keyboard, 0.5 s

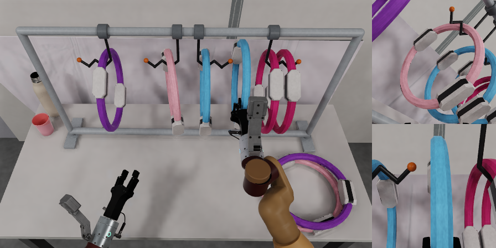R 165 662 598, 3 8 100, 100 0 -3, 22. L -175 809 445, 34 -19 92, 66 -64 -38, 55. Camera 1008, -1 79 62, 100 1 0

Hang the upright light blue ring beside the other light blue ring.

R> a57 f20 w1 x22
